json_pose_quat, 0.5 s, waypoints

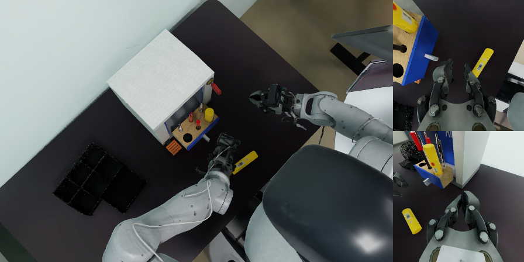R 365 -253 153, 82 51 -27, 53 -85 0, 0. L 296 -55 115, 29 -58 -76, -92 -38 -6, 23. Camera 253 126 1334, 14 -13 -98, -70 -71 0
{"right": {"position": [0.365, -0.253, 0.153], "rotation": [0.164, -0.766, -0.221, -0.581], "gripper": 0.000}, "left": {"position": [0.296, -0.055, 0.115], "rotation": [0.166, 0.773, -0.534, 0.301], "gripper": 0.023}}

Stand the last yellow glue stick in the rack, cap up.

{"left": {"position": [0.247, -0.094, 0.093], "rotation": [0.064, 0.712, -0.693, 0.093], "gripper": 0.024}}
